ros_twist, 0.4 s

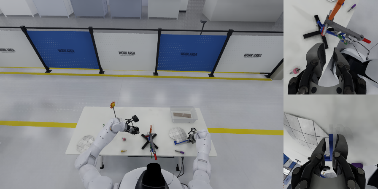R 529 -425 29, 29 26 -92, -88 -31 -36, 24. L 480 86 264, 15 -74 -66, -83 -46 33, 17. Camera -101 44 1323, 70 2 -71, 3 -100 0

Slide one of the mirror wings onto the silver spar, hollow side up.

right_twist: {linear: {x: 0.005, y: 0.004, z: -0.014}, angular: {x: -0.01, y: -0.01, z: -0.01}}
right_gripper: {position: 0.000}
left_twist: {linear: {x: 0.000, y: 0.000, z: 0.000}, angular: {x: 0.00, y: 0.00, z: 0.00}}
left_gripper: {position: 0.017}
